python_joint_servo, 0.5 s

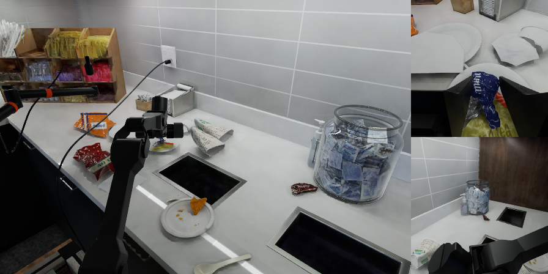R joints 43 150 128 -15 -10 -3, 484 486 49, 46 65 -60, 79 -61 -6, 36. Camera -63 -350 567, 61 63 -48, 71 -70 -1
arm.servo_j([0.744, 2.623, 2.232, -0.268, -0.172, -0.053])
arm.gripper.move(0.036)

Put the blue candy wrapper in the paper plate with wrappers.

arm.servo_j([0.744, 2.704, 2.325, -0.252, -0.164, -0.035])
arm.gripper.move(0.033)
